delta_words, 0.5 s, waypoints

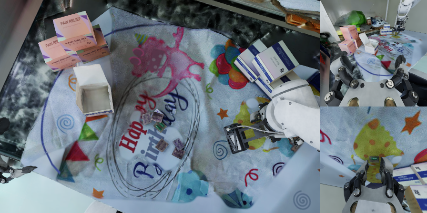R 272 906 129, 0 100 0, -30 0 95, 33. L -319 797 76, 82 -6 56, 56 0 -83, 120. Camera 921, 0 98 20, 100 0 0

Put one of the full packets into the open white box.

R left 5 up 26 tipaway 0 close 1 L right 0
